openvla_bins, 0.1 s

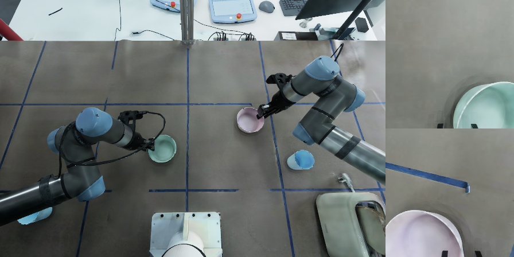R 309 -56 805, -26 40 88, 93 -14 34, 34. L -185 83 756, 27 34 90, 96 -8 -25, 34. Camera 786, 0 -35 -94

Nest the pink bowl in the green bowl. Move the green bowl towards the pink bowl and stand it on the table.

128 128 128 128 128 128 0 128 128 128 128 128 128 0
